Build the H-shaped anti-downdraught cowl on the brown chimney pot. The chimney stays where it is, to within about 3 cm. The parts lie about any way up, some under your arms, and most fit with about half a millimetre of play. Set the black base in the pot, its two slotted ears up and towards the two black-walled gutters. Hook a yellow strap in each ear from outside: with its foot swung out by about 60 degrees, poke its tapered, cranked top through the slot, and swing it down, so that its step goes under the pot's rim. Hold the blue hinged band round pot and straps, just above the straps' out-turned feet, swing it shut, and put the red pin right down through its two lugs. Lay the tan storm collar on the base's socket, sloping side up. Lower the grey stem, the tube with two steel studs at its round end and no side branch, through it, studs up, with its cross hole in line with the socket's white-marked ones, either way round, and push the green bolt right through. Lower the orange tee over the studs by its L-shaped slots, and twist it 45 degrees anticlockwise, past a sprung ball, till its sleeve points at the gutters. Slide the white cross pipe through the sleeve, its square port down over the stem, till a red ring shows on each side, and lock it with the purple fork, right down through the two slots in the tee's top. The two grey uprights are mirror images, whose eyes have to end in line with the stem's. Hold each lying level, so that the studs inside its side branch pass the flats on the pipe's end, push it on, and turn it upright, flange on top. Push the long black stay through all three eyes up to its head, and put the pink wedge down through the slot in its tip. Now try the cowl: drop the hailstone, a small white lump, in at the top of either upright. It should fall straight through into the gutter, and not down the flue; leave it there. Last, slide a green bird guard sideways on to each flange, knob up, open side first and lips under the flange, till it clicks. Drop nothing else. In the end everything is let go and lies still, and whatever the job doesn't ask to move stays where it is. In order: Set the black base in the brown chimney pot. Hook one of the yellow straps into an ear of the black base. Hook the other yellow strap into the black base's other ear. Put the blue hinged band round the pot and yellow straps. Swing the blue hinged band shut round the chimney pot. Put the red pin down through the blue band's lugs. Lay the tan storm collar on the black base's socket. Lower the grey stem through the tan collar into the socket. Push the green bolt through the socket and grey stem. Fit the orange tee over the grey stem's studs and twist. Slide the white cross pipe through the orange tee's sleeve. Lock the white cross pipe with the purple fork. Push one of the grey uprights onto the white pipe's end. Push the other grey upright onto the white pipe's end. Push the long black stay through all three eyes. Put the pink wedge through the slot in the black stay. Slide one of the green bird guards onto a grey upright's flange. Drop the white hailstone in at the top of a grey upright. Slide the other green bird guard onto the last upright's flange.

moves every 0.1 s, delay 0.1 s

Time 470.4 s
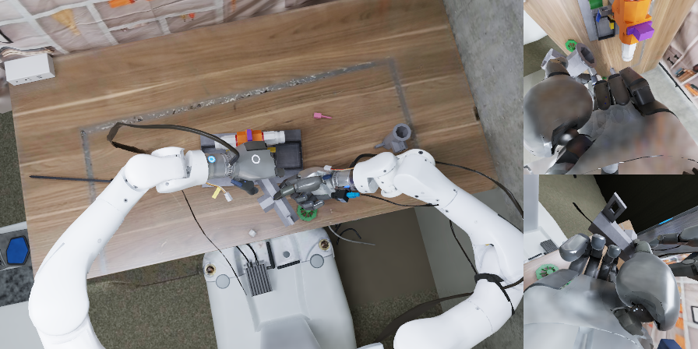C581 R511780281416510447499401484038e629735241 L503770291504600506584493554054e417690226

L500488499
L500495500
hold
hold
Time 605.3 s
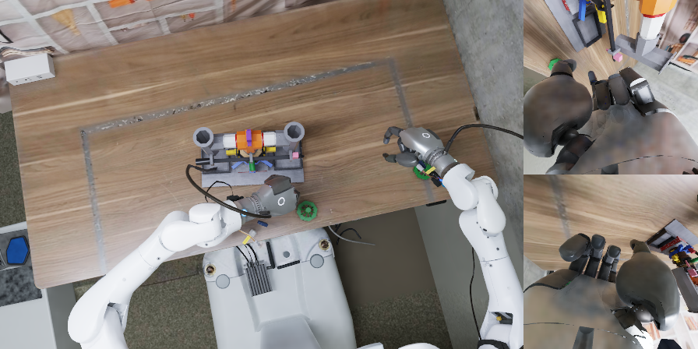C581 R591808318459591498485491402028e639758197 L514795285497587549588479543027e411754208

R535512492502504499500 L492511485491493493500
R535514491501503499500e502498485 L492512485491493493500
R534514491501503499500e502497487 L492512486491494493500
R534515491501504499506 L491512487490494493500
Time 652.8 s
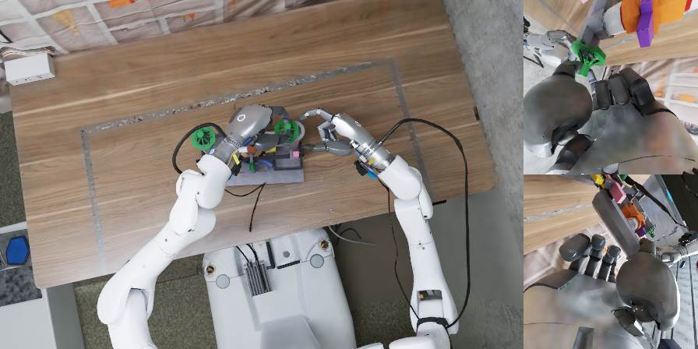C581 R529777322405531494506499400061e608786207 L518762321560580503492502600012e424761218

R491502500
R491503500
R494501500
R494501500
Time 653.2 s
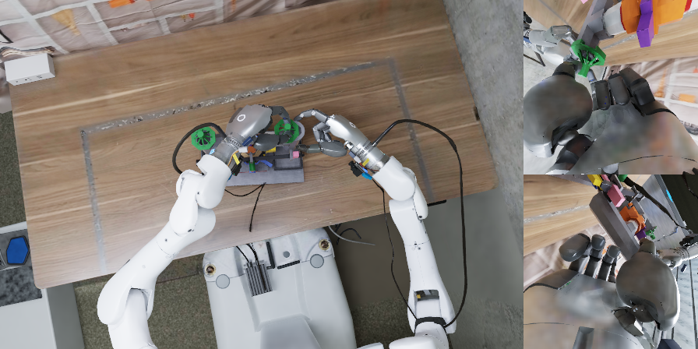C581 R526778321405531494506499400061e607787207 L518762321560580503492502600012e424761218

R494501500
R492501500
R493501500
R495501500
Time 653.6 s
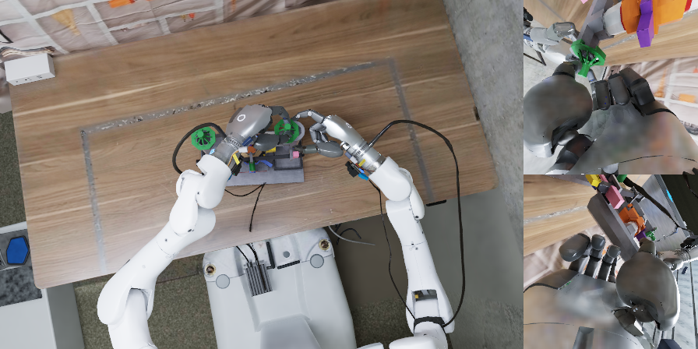C581 R524779321405531494506499400061e606787208 L518762321560580503492502600012e424761218

R498500501
hold
hold
hold
R500500501499500500488
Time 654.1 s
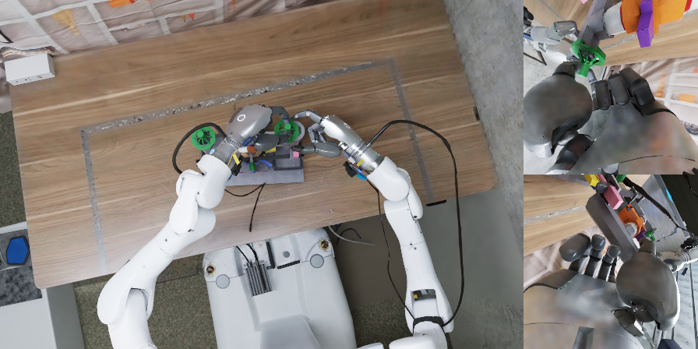C581 R523779321405531494506499400061e606787208 L518762321560580503492502600012e424761218

R500500500499500500488
R500499500500500500495
R499499499
hold
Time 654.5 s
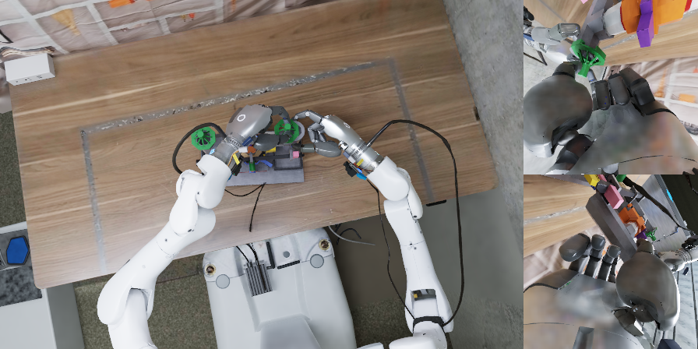C581 R523779322405531494506498400050e605787208 L518762321560580503492502600012e424761218

hold
hold
R500500500500500500489
R500500500500500500489
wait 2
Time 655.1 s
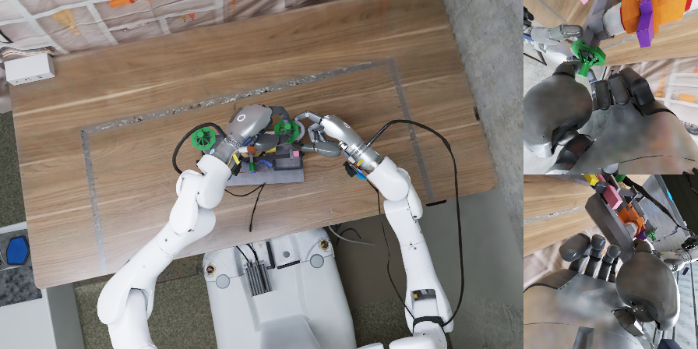C581 R523779321405531494506498400040e605787208 L518762321560580503492502600012e424761218

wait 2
R500500499
hold
R500501499500500500491
R501501499500500500491
R501501499500500500495
R501501500500500500495
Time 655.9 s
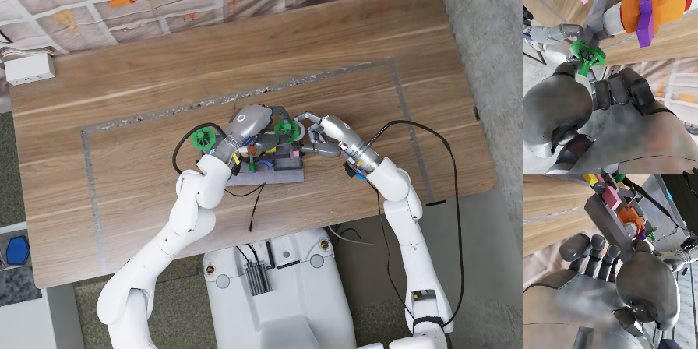C581 R523779321405531494506499400038e606787207 L518762321560580503492502600012e424761218

R501501500500500499495
R501500500500500499505
L502501500500499501490
L503501499501499502490
L505501499
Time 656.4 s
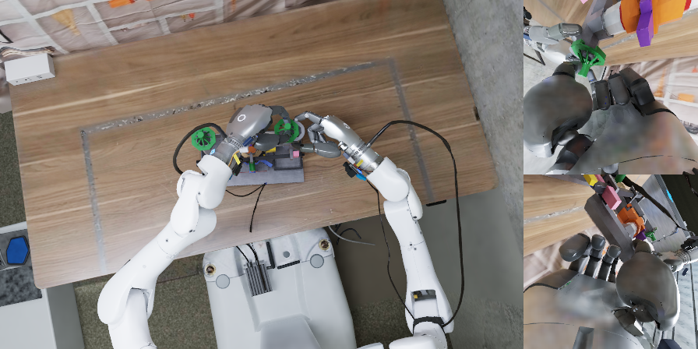C581 R523779321405531494506499400038e606787207 L518762322559580504491502600012e424761218

L506501500
L506501500
L505501501
L505501501
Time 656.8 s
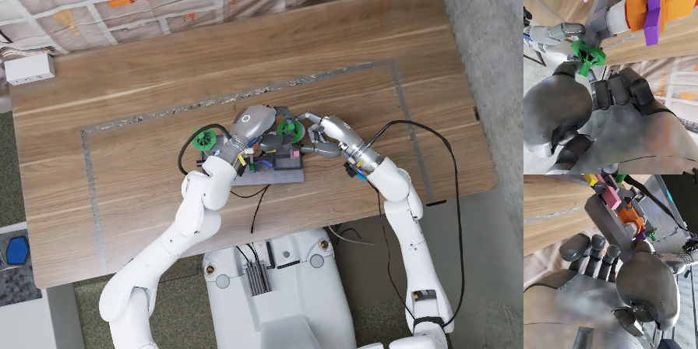C581 R523779321405532494506499400038e606787207 L521762321559581504491501600012e425761219

L505501501
L504501501
L504501501
L505501501
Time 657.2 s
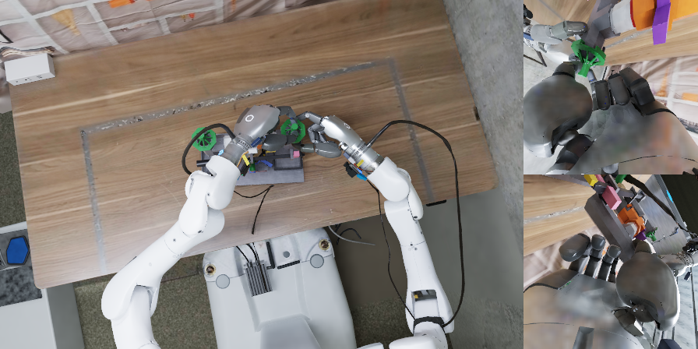C581 R523779321405532494506499400038e606787207 L523762322559581504491501600012e426761220

L505501501
L502501501
hold
hold
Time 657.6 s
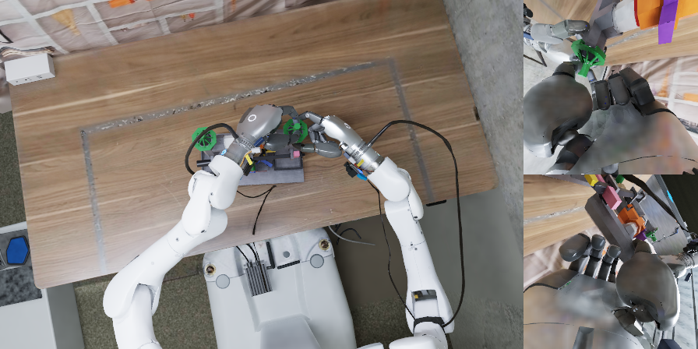C581 R523779321405532494506499400038e606787207 L524762322559581504491501600012e427761221

hold
L501500500
L502500500
L503500500
L504500499
L500500500
hold
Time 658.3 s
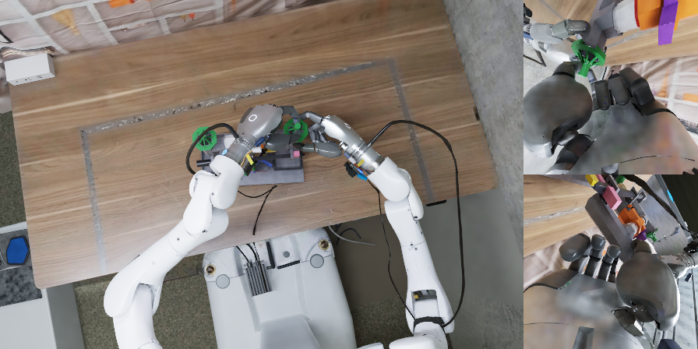C581 R523779321405532494506498400038e606787207 L524762322558581505491501600012e427761221

hold
hold
hold
L499500500500500500514
hold
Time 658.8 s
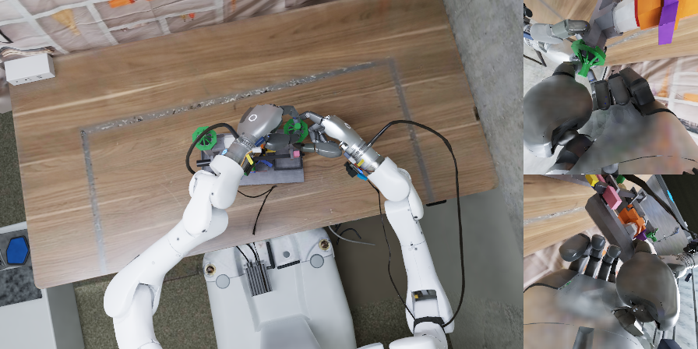C581 R523779321405532494506499400038e606787207 L524762322558581504491501600012e427761221

L499500502
L499500503500500500496
R501501502499500501514 L499500502500499500504
R501501503 L500499501500500500506
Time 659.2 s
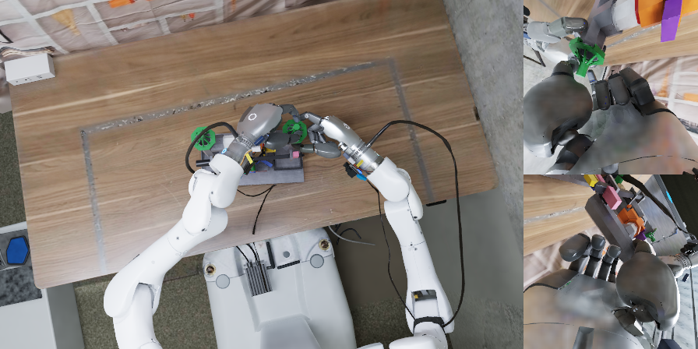C581 R523779321405532493507499400039e606787208 L524762323558581505491501600021e427761221

R500501503 L500500501500500500511
R501501504500501500496 L500500500500500500509
R501501503500501500506 L500500499499500500505
R501501503500501500509
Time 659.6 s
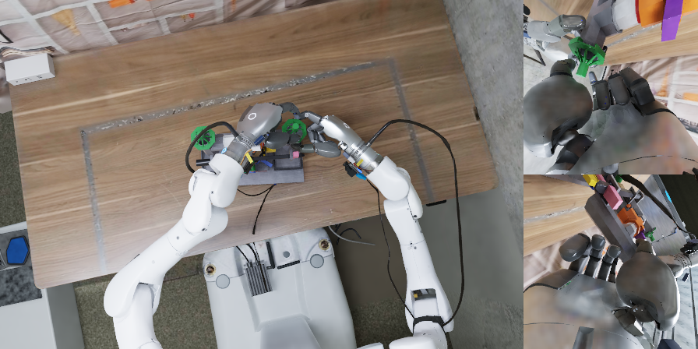C581 R522779321405531493507499400047e606787208 L524762323558581505491501600031e427761221

R501501502500500500505
R501501502
R501501502
hold
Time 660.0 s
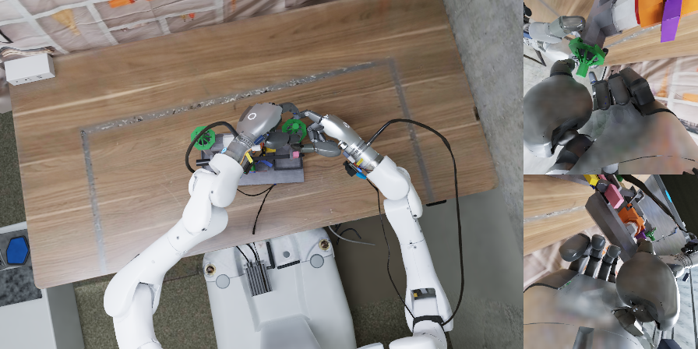C581 R522779322405531493507499400052e605787208 L524762323558581504491501600031e427761221

R501501501499501500510
R501501500499501500510
R501501500500500500506
R502501501
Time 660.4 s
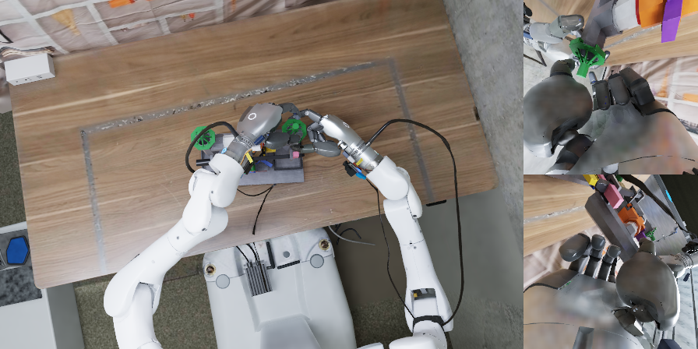C581 R522779321405531493507499400060e605787208 L524762323558581504491502600031e427761221

R502501501
hold
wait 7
R509497501 L498490500
R518494502 L495480500
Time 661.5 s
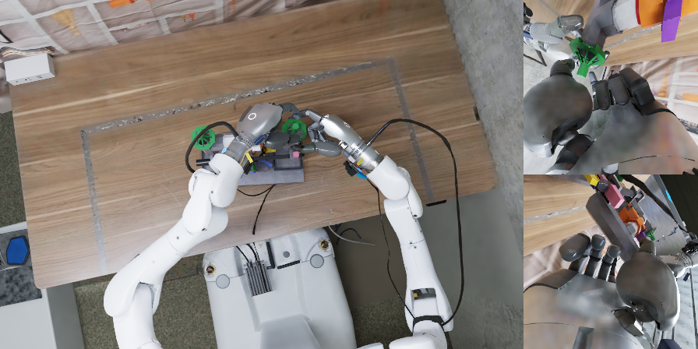C581 R523779322405531493507499400061e606787208 L524762323558581504491502600031e427760222

R524492504501501499500 L491468501
R525493503502501499500 L488464501
R520494502502501499500 L488470501
R520494503504502499500 L479480496
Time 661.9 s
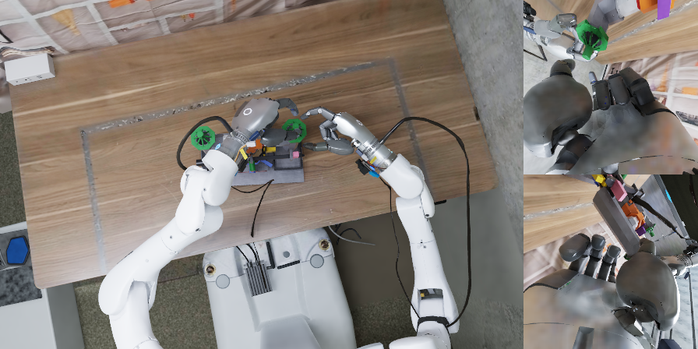C581 R531776322405532494507500400061e609785208 L521751322559581504491502600031e425756223

R521491504507502499500 L469489491
R523491505507502498500 L464491491
R524492505507502498500 L465493490
R523491505507502498500 L464496488e475494475
